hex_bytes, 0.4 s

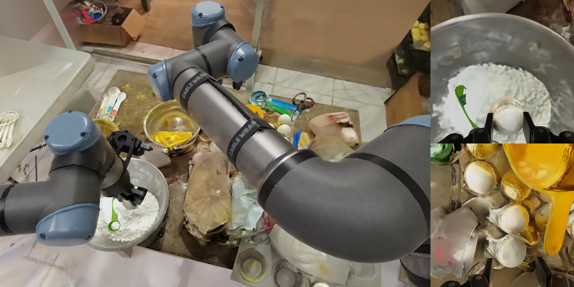R -14 646 567, 0 100 -1, -9 -1 -100, 49. L -216 651 275, 2 100 7, 95 0 -30, 35. Camera 741, 0 83 56, 100 0 0

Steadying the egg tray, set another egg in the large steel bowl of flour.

7FF8037E180080080070580580380E8088058035D2
